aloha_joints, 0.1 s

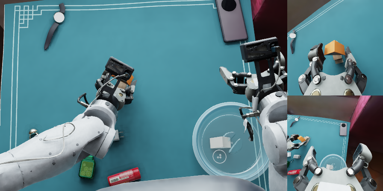R joints -88 -79 93 -127 -78 -4 64, 461 -251 284, 82 10 -56, 14 -99 3, 121. L joints 35 -68 5 -72 27 33 -3, 511 45 73, 76 -31 -57, -48 -86 -18, 64. Camera 185 6 1092, 25 -2 -97, -7 -100 0
[0.619, -1.180, 0.096, -1.253, 0.473, 0.568, -0.048, 0.53, -1.542, -1.371, 1.630, -2.223, -1.355, -0.064, 1.110, 1.00]

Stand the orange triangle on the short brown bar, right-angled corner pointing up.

[0.736, -1.229, 0.008, -1.154, 0.432, 0.576, 0.147, 0.19, -1.542, -1.371, 1.630, -2.223, -1.355, -0.064, 1.110, 1.00]
